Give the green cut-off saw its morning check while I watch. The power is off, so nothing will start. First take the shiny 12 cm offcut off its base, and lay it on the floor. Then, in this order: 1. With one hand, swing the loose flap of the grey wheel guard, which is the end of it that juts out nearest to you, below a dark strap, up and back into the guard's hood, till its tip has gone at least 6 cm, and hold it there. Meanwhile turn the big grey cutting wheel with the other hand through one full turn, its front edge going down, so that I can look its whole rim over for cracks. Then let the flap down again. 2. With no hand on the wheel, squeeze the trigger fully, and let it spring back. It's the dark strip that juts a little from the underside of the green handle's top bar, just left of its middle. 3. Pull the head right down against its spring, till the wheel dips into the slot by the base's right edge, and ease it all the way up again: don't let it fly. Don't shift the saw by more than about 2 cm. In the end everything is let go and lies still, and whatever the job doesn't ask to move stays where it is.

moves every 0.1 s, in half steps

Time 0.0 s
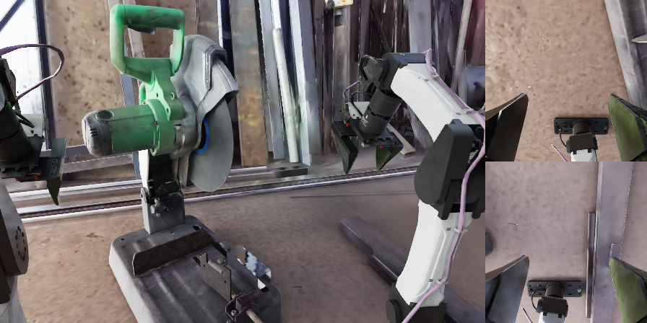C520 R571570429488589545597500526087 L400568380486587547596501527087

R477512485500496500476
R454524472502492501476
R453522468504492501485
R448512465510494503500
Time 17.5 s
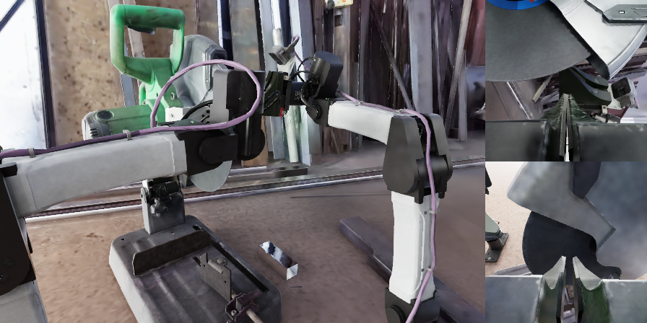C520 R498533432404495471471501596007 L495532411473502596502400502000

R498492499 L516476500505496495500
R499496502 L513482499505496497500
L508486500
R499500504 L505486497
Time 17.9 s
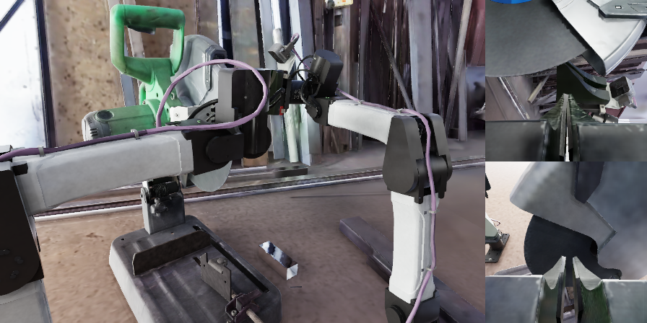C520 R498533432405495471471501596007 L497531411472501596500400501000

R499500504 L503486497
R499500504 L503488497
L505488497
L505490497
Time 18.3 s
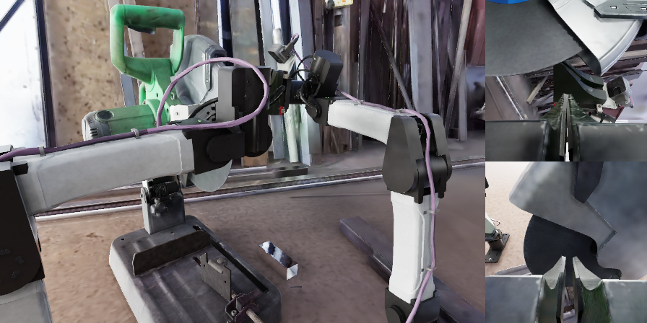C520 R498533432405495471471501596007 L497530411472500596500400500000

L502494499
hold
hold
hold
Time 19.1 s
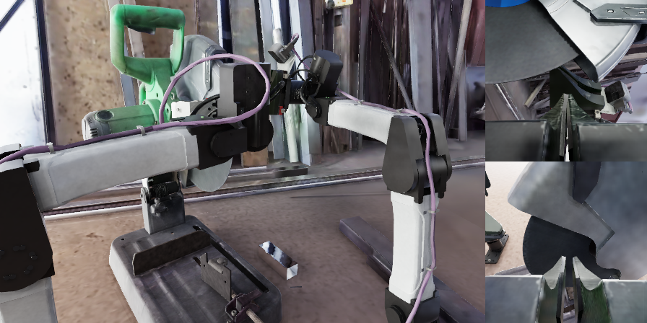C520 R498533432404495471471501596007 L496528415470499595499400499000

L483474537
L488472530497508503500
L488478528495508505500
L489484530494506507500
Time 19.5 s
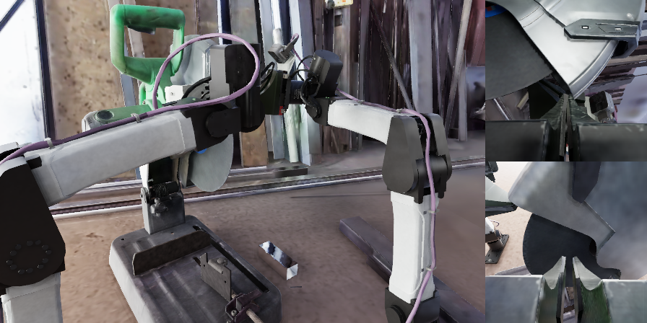C520 R498533432404495471471501596007 L493521418470498595498400498000

L487486532494506507500
L483482533495504503500
L476478533
L474476534
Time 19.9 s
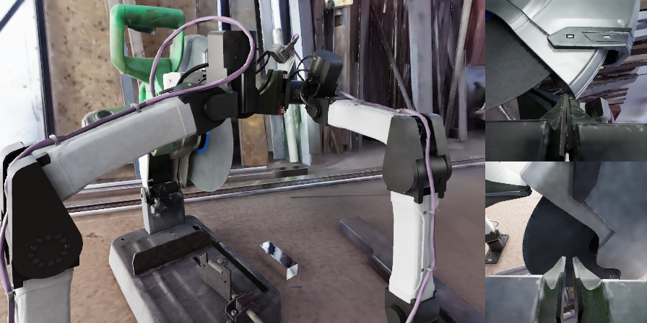C520 R498533432404495471471501596007 L491517422471499596500400499000

L473478536
L473480536
L474486532
L477490529
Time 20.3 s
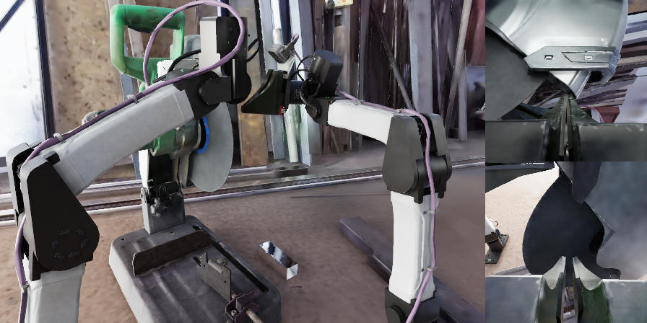C520 R498533432404495471471501596007 L488513427471499596500400499000

L480494526
L480494526
L486500521
L489504516
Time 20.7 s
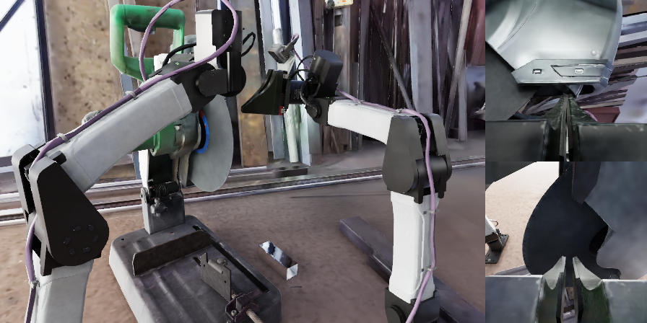C520 R498533432404495471471501596007 L486511429471499596500400499000

L493508510
L493508509
L493508510
L493508509
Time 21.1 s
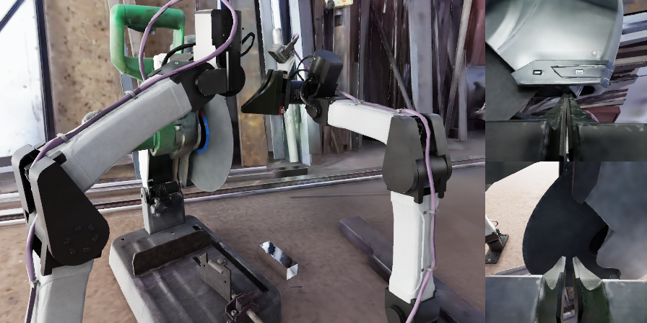C520 R498533432404495471471501596007 L486511430471500596500400500000

L493506509
L495504505
L497504503
hold
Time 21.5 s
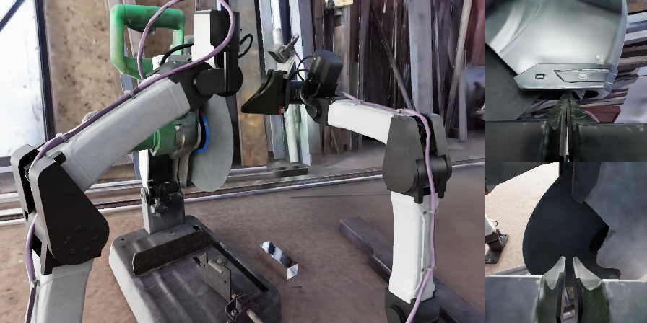C520 R498533432404495471471501596007 L486511430472500596499400500000

hold
hold
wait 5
R480494490
R460488480
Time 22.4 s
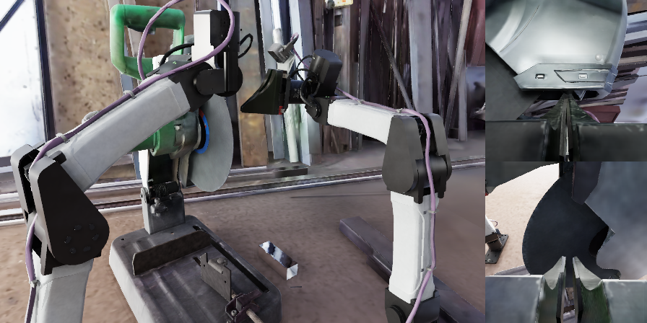C520 R496532432404495471471501596007 L486511430472500596499400500000

R444486472
R440492471
R452504478494504498500
R465510484495506496500
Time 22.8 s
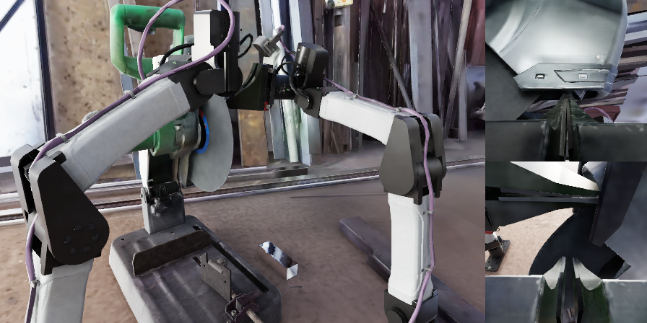C520 R488529426405494469469500595007 L486511430472500596499400500000

R477512485495506496500
R483508479
R497516468
R502530455
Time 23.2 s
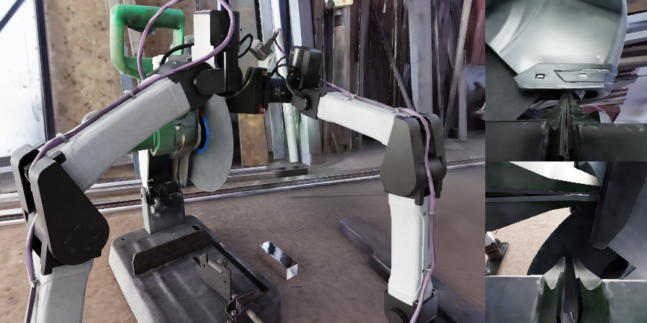C520 R486532425404495473473502596007 L486511430472500596499400500000

R511556447
R511568445
R510576449505492504500
R507578454507490504500
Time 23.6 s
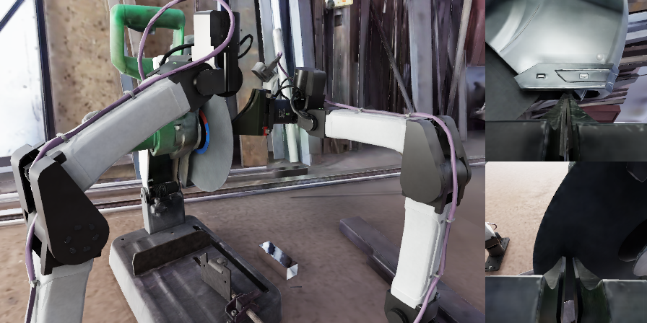C520 R488545421403496476476506597007 L486512431473500596499400500000

R502576463509490507500
R499572466510490507500
R493566473512490508500
R489564480512490508500
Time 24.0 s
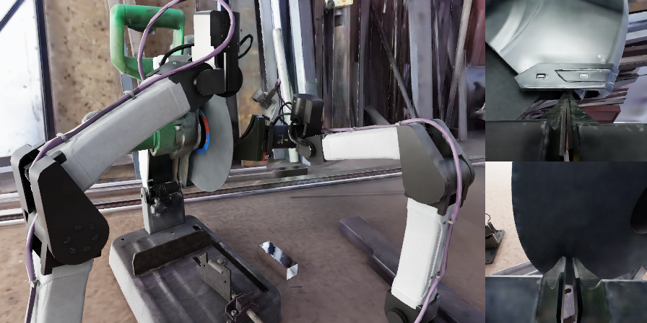C520 R488558421403496477477505597007 L486512431473500596499400500000

R480568488510488507500
R473582499505488504500
R464590509502488501500
R459584511502488501500
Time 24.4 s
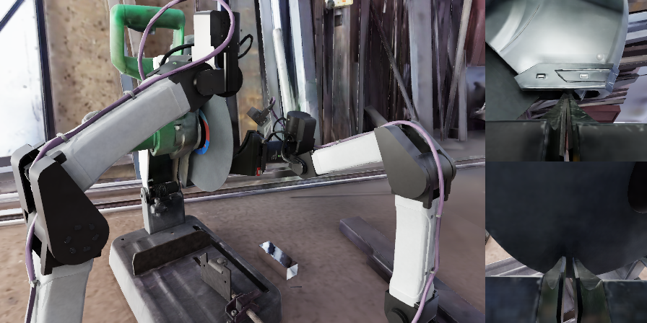C520 R484570426403495477477504597007 L486512431473500596499400500000

R456572515503490503500
R451562519505488504500
R453544526505488504500
R456534531505488504500
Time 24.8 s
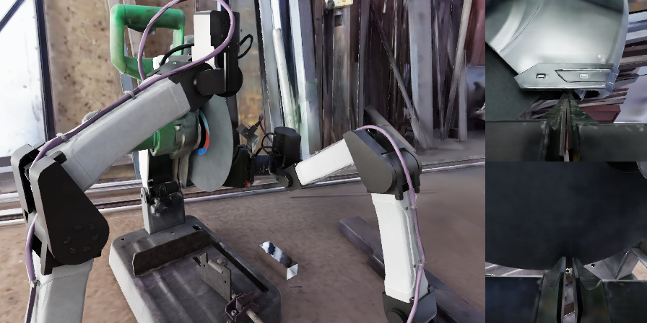C520 R478581435403495477477504597007 L486512431473500596499400500000

R484516535506488502500
R510502540506488502500
R536460512504490501500
R552424485504492501500
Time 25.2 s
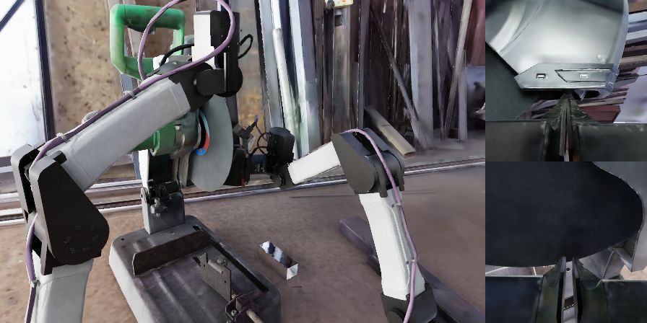C520 R477582441403495475475503597007 L486512431473500596499400500000

R559392454500492500500
R561352430503490503500
R549376435505490504500
R545380442502492501500
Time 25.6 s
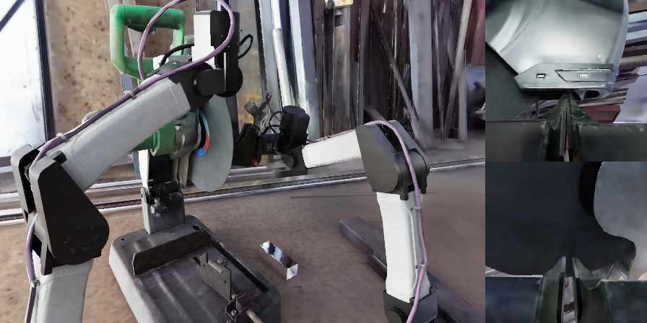C520 R483564435404494474474498596007 L486512431473500596499400500000

R538384453495494496500
R535366458493494496500
R535342456497494497500
R531348455497494497500
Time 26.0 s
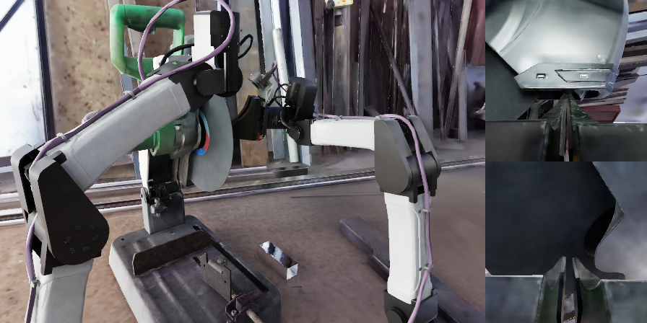C520 R485544433404494473473497596007 L486512431473500596499400500000

R528370458493494496500
R514422456490496493500
R500460454488496492500
R492492456488496492500
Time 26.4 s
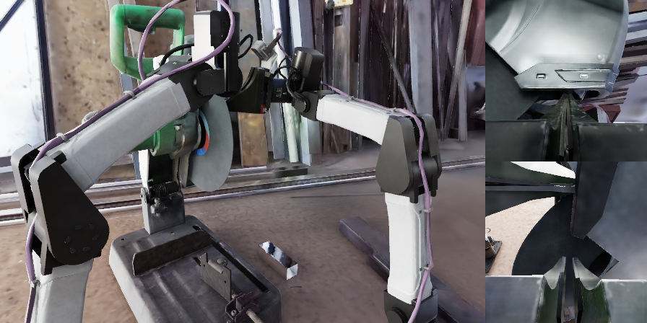C520 R486531429404494472472500596007 L486512431473500596499400500000

R490494454493498496500
R496492449
R502492447
R514516442
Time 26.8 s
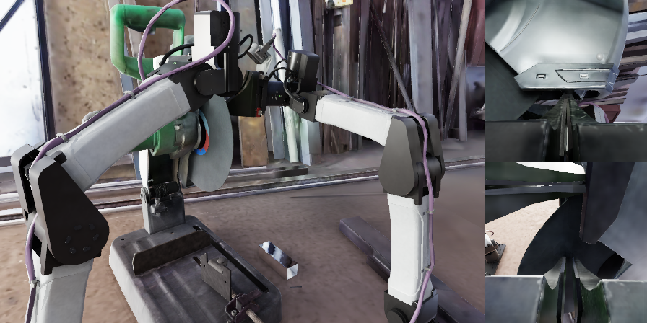C520 R484533427403495475475504597007 L486512431473500596499400500000

R521540433504494501500
R523562434504490501500
R520568437507488504500
R513570446509486505500
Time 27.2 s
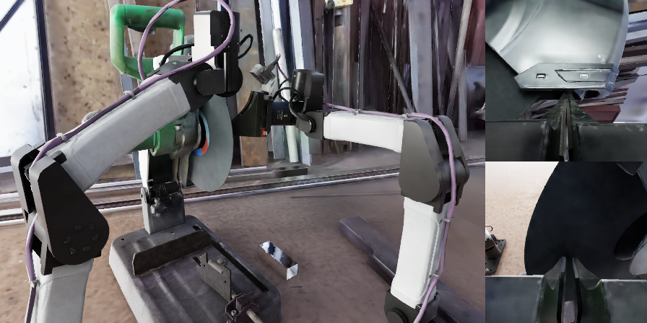C520 R487546423402496479478507597007 L486512431473500596499400500000

R510568451511486505500
R503566459513486506500
R500566465512486508500
R493564473512484508500
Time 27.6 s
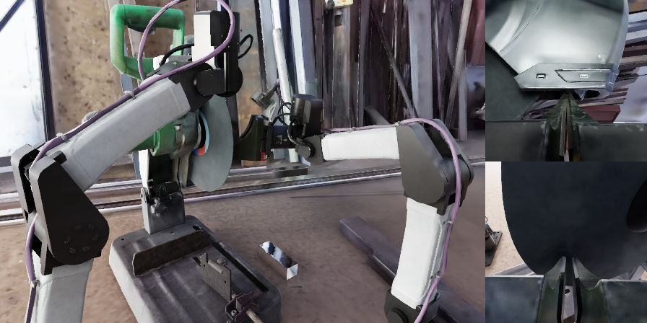C520 R487559422402496479479506598006 L486512431473500596499400500000

R486566482512484508500
R477576494507484504500
R468586502504486501500
R462584510502486501500
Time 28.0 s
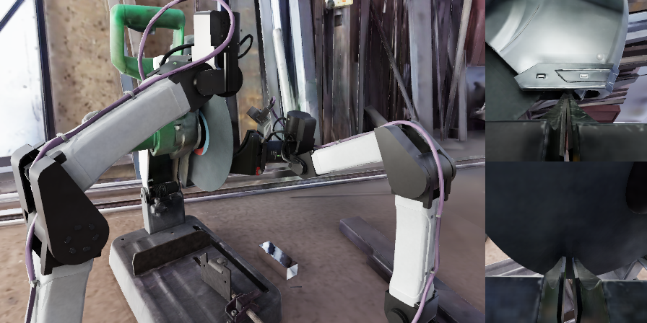C520 R484569426403495478477503597006 L486512431473500596499400500000

R457576513502488501500
R453564518504488501500
R448550523504486501500
R464530531505486504500
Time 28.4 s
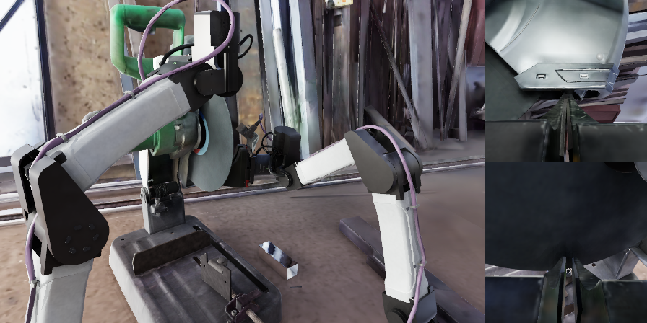C520 R478581435403496478477505597006 L486512431473500596499400500000

R483520537507486504500
R512490524507488504500
R535460516507490504500
R552418485505492504500
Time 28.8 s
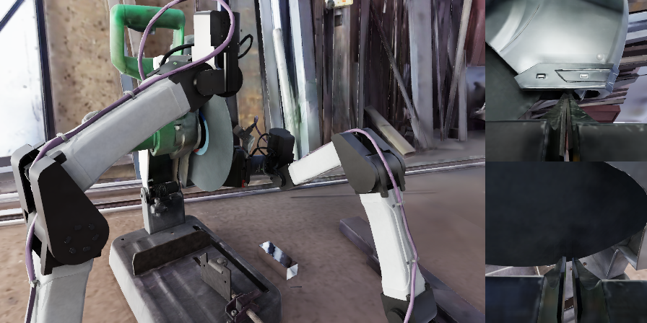C520 R477582440403495475475504597006 L486512431473500596499400500000

R559386460505492504500
R558352435506490502500
R544372438508490502500
R546376440504492501500
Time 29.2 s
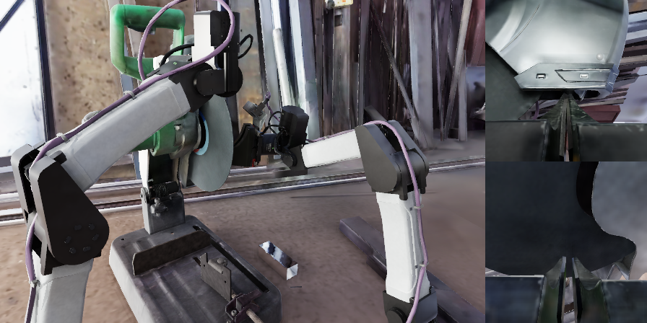C520 R483564435404494474474499596006 L486512431473500596499400500000

R540382453499494498500
R540370455493494496500
R533350457497494497500
R531346455497494497500
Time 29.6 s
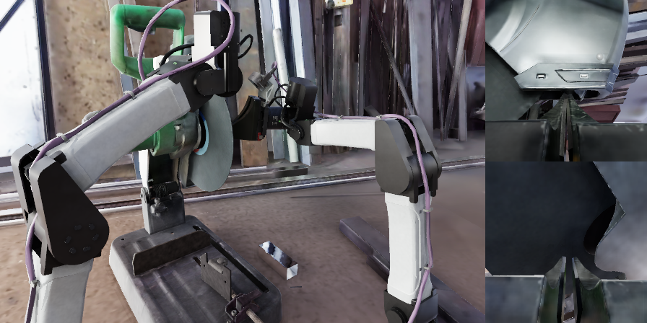C520 R486545433404494473473498596006 L486512431473500596499400500000

R526378459495494496500
R524414465491496493500
R520462472488496492500
R516486480488496492500
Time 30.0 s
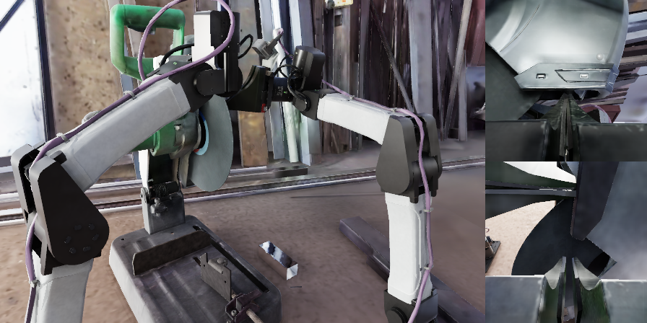C520 R487530430404494473473498596006 L486512431473500596499400500000

R513502485491496495500
R513498485495496496500
R513496485497496497500
R513496485
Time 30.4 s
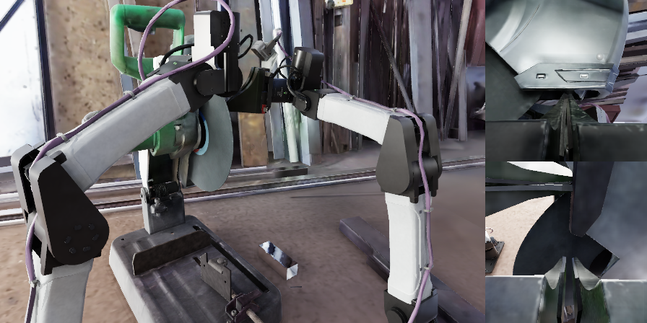C520 R487531430404495473473501596006 L486512431473500596499400500000

R512494487
R510490486
R508490488
R506490487
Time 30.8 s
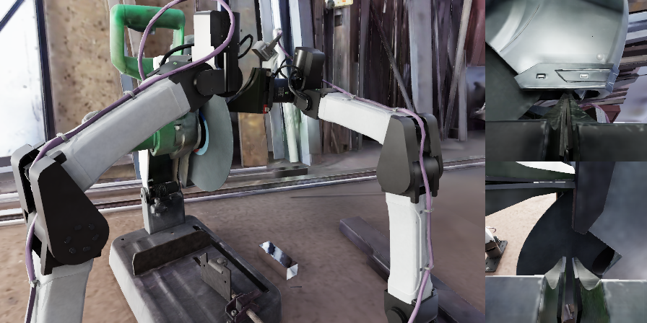C520 R488531429404495472472502596006 L486512431473500596499400500000

R505492491
R501496496
hold
R499506504
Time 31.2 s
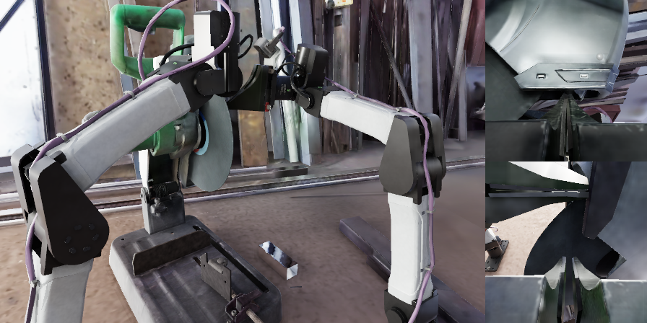C520 R489530427404495471471501596006 L486512431473500596499400500000

R499506504
R499506504
R499506504
R499506504
R499506504
R499504504
R497502503
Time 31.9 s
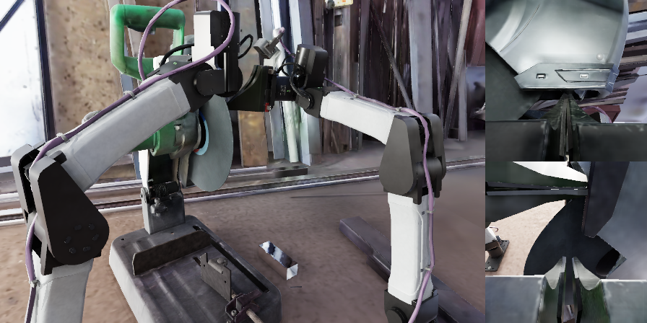C520 R489530428404495471471502596006 L486512431473500596499400500000

R497502503
R497502503
R487502494
R477500485
R475500478
R475500472
R480504467
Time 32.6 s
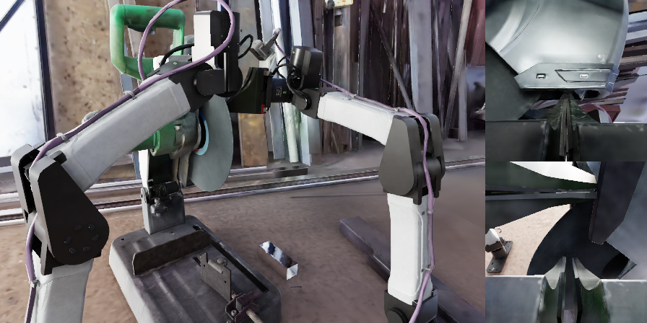C520 R486532425405496470470504595006 L486512431473500596499400500000

R488506461503504503500
R501524459507504504500
R505542452507500504500
R507560454509496505500
